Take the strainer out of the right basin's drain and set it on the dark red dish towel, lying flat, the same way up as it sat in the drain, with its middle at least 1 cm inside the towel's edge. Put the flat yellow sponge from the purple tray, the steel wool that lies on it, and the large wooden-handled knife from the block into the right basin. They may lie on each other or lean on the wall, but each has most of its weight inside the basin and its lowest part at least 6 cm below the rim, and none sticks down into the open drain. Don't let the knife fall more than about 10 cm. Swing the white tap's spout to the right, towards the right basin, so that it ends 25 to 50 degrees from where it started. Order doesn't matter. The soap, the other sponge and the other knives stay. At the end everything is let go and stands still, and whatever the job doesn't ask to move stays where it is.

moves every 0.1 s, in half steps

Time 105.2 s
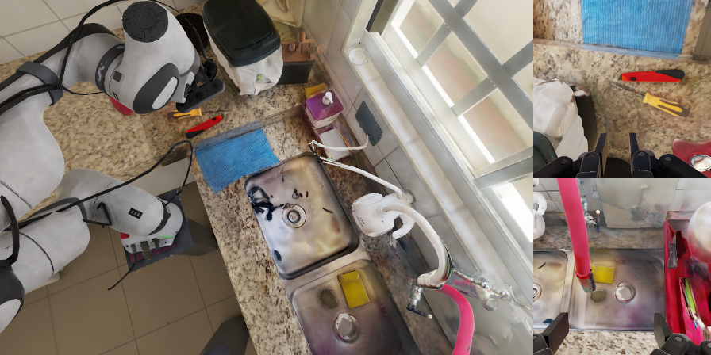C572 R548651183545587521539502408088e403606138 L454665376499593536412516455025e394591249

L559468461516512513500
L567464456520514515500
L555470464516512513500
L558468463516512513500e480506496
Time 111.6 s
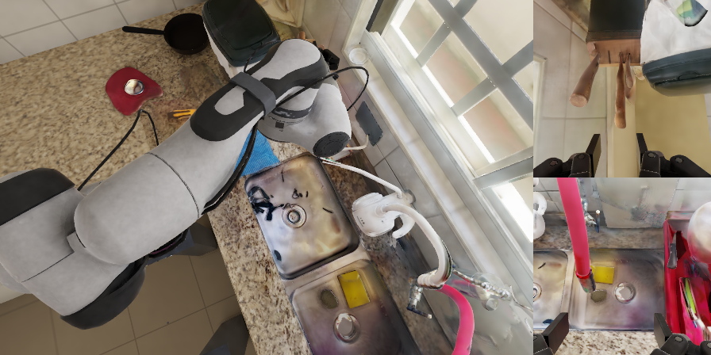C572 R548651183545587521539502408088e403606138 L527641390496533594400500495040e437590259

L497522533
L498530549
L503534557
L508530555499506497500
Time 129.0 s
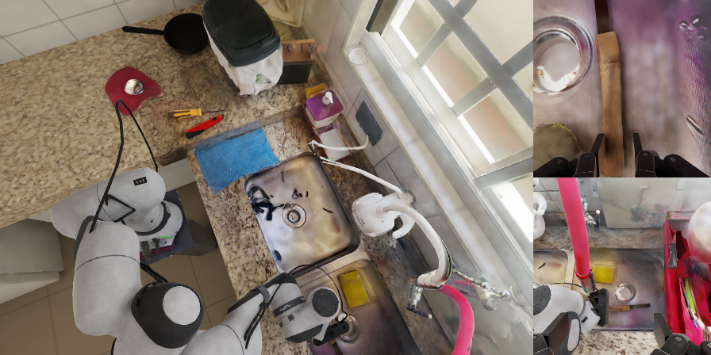C572 R548651183545587521539502408088e403606138 L547777209509597478408500462032e450639224

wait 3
L499466508500494500500
L498434514500488500500
L492394525500482500500
L480364533497478501500
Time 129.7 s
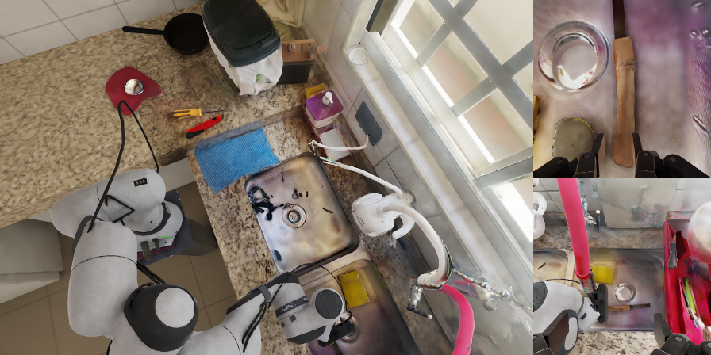C572 R548651183545587521539502408088e403606138 L551769212512597480410502457032e448636224

L465352549495474502500
L452352565492472503500
L442364585491472505500
L435378597491474505500e439376551
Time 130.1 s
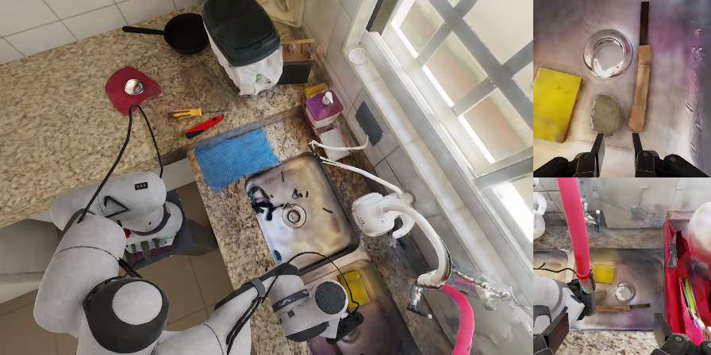C572 R548651183545587521539502408088e403606138 L551748221517597482417504445032e441622227

L429388601490474504500e439382555
L427396602490472504500
L422404602490470504500
L420410602490470504500
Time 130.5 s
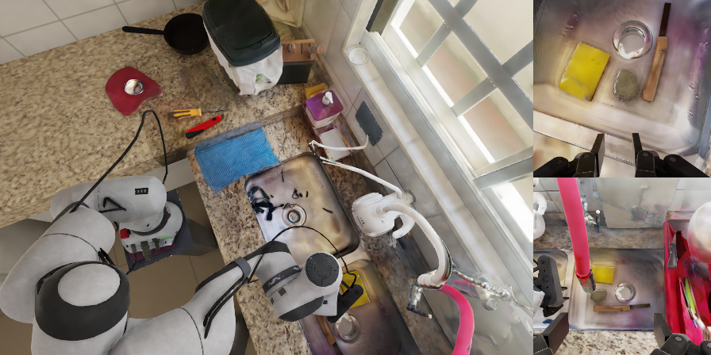C572 R548651183545587521539502408088e403606138 L547732238520597484426504433032e433609232

L417416605490468504500
L416422606490468504500
L419438595492470503500
L424452582492472503500e439432566
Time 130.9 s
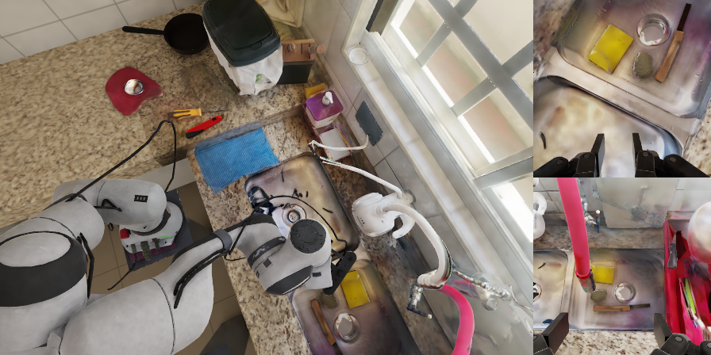C572 R548651183545587521539502408088e403606138 L540718255522596485438502422032e424598240

L433468566493476501500
L445484545495482502500
L453492537497484501500
L460496536499486502500
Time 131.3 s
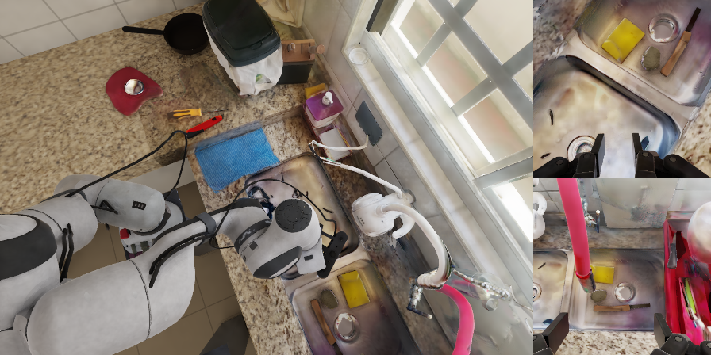C572 R548651183545587521539502408088e403606138 L534712263524596485446501416032e418593244

L462496534499488502500
L468498532499490502500
L469500529499492502500
L470504522499494504500
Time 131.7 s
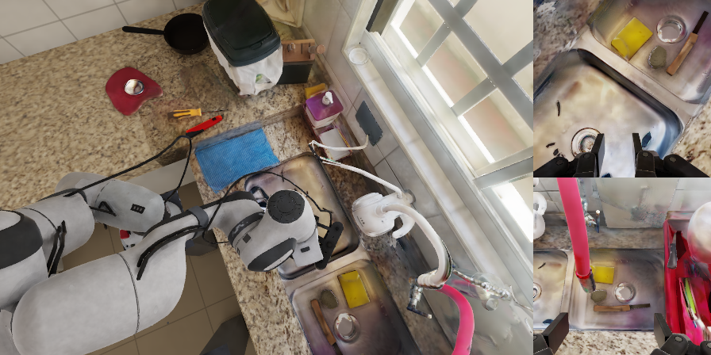C572 R548651183545587521539502408088e403606138 L532709268525596486451501413032e415592245

L470506520500494504500
L471508519500496504500
L471508519500496504500
L471508519500496504500
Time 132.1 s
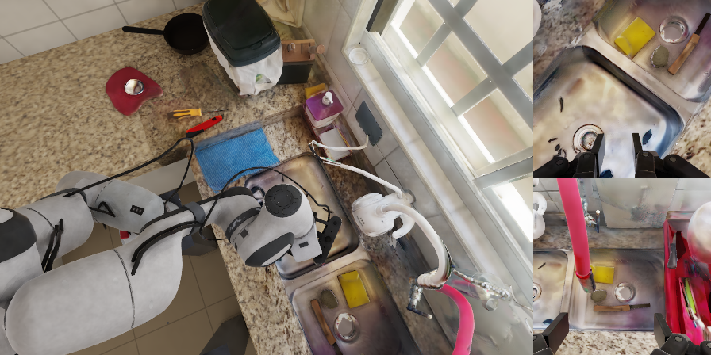C572 R548651183545587521539502408088e403606138 L532707270526596486452500412032e414592246

L473510513
L477514510
L478516506
L478516506
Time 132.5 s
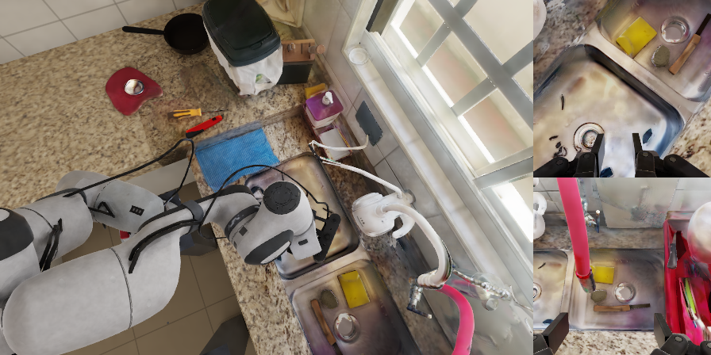C572 R548651183545587521539502408088e403606138 L531707271526596486453500411032e413592246

L479516504
L479516504
L481514503
L488510504
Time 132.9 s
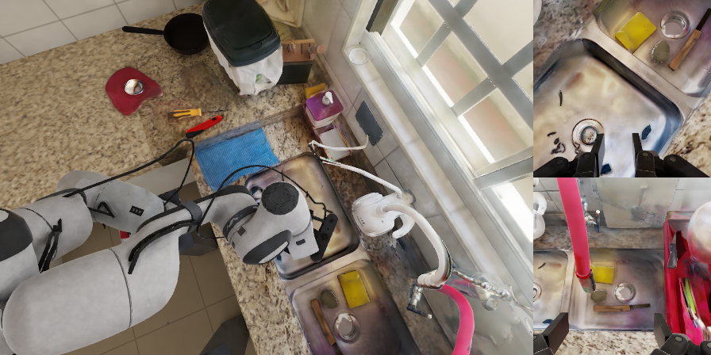C572 R548651183545587521539502408088e403606138 L529708271524596487454499411032e413592246

L493504501
hold
hold
hold
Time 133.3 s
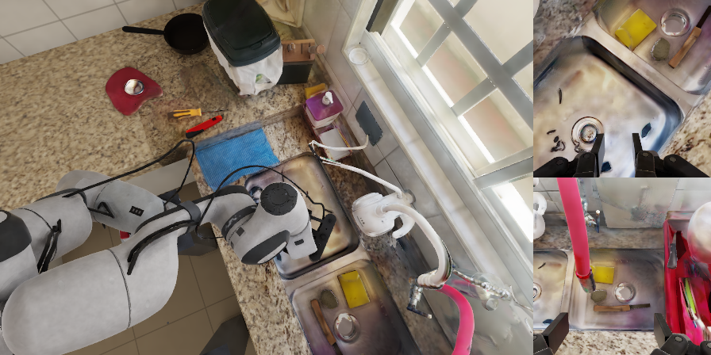C572 R548651183545587521539502408088e403606138 L528709272524596487454500411032e412592245

hold
hold
L480474490498492495515
L458450481497482490516
L430422470495474485534
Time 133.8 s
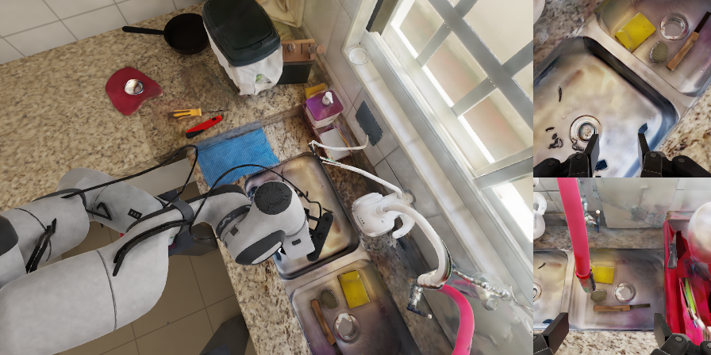C572 R548651183545587521539502408088e403606138 L526706271525596487456499410043e408592245

L412404462496468479525
L402394460497464475538
L396386465498462473529
L424418480500472478521
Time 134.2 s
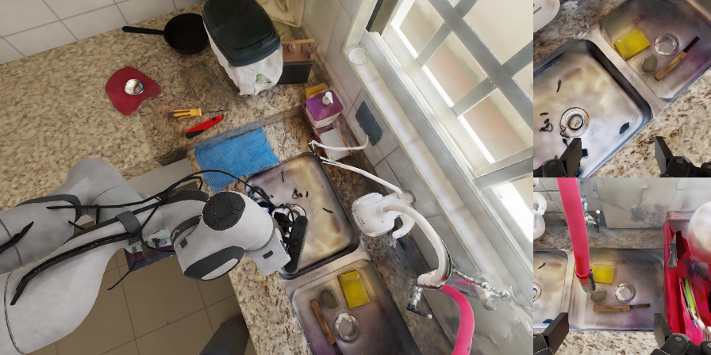C572 R548651183545587521539502408088e403606138 L514692263534593487471497404076e380601241

L453450498502482484512
L480482513504490491500
L496500516501494496500
L502506512
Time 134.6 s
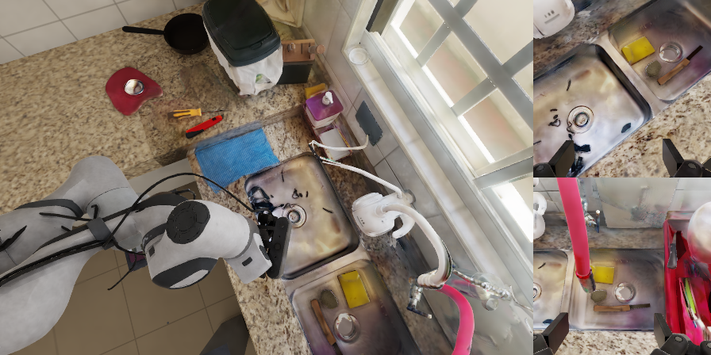C572 R548651183545587521539502408088e403606138 L507685263541591492477501403088e365613238

L505506504
L505506504
L506504502
L504504500
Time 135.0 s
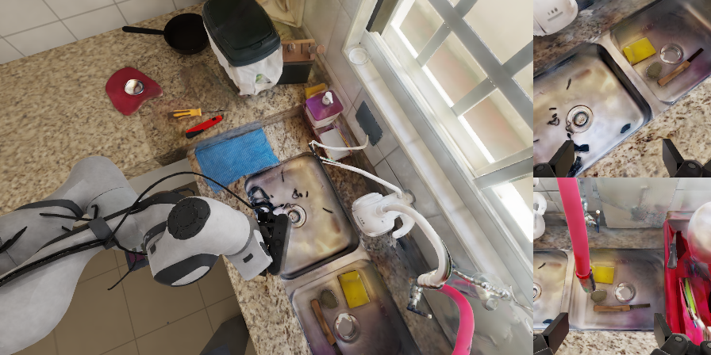C572 R548651183545587521539502408088e403606138 L508685263541591491479500402088e365613238

L503502497
L503500497
L503498497
L503498497
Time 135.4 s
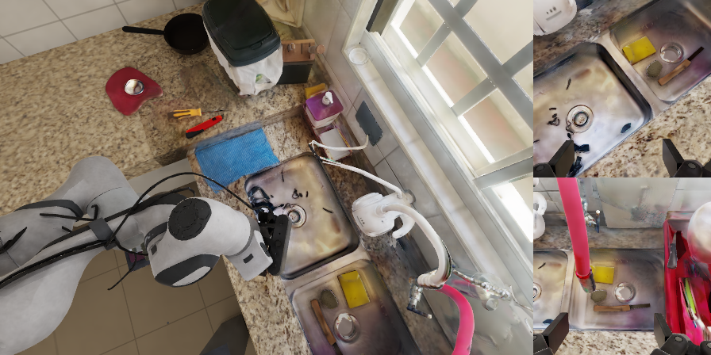C572 R548651183545587521539502408088e403606138 L508686263541591491479500402088e366613237

L503498497
L503498499
hold
hold
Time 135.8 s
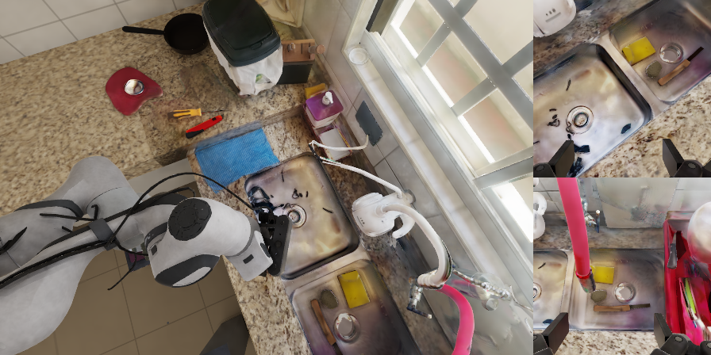C572 R548651183545587521539502408088e403606138 L508686263541591491478500402088e366613237

hold
hold
hold
hold
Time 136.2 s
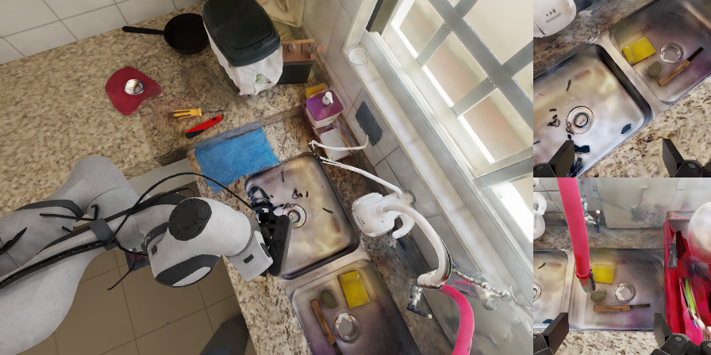C572 R548651183545587521539502408088e403606138 L508686263541591491478501402088e366613237

hold
hold
hold
hold
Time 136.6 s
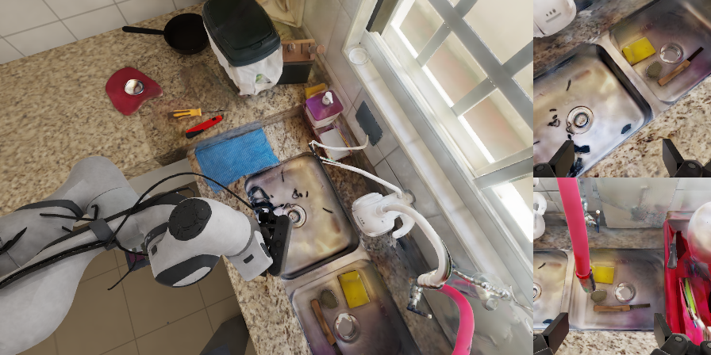C572 R548651183545587521539502408088e403606138 L508686263541591491478501402088e366613237

done
